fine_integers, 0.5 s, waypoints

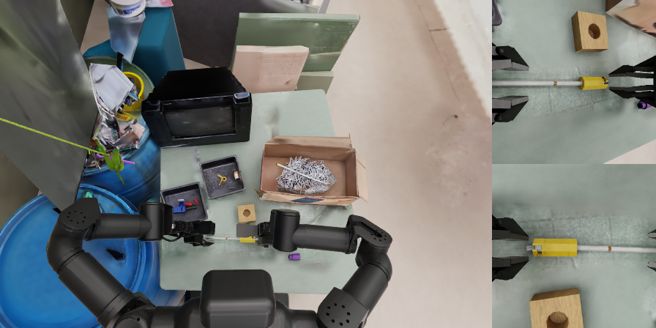R 291 -86 32, 0 18 -98, 100 2 1, 22. L 290 115 38, 0 -54 -84, -100 2 -1, 35. Camera 76 -7 1314, 38 -1 -92, 2 -100 2
29080,-8640,3231,-21062,-21466,-2020,2191,28954,11465,3841,18769,-19115,5618,3487

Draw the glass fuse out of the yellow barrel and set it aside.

28941,-8014,1872,-21053,-21457,-2010,2138,28931,11482,2309,18776,-19118,5621,3620
